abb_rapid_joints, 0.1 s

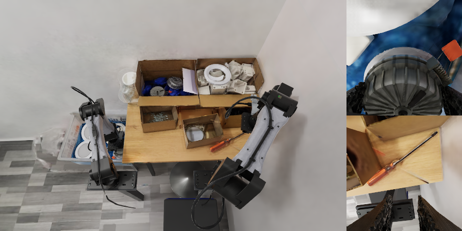R joints -36 65 67 -84 -4 -26, 157 -328 180, 16 -3 -99, -18 -98 0, 32. L joints 19 175 71 16 -1 14, 268 318 -362, 1 1 -100, 7 -100 -1, 87. Camera -144 -36 848, 48 0 -88, 0 -100 0
T_ROB_R: MoveAbsJ [-35.9,64.9,67.1,-83.9,-3.8,-26.0], vmax, fine, tool0;
T_ROB_R: g_MoveTo 32.5;
T_ROB_L: MoveAbsJ [18.7,175.3,70.8,15.8,-1.0,14.4], vmax, fine, tool0;
T_ROB_L: g_MoveTo 87.5;

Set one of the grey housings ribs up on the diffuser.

T_ROB_R: g_MoveTo 31.9;
T_ROB_L: MoveAbsJ [19.0,176.6,70.4,16.3,-1.1,14.3], vmax, fine, tool0;
T_ROB_L: g_MoveTo 82.2;
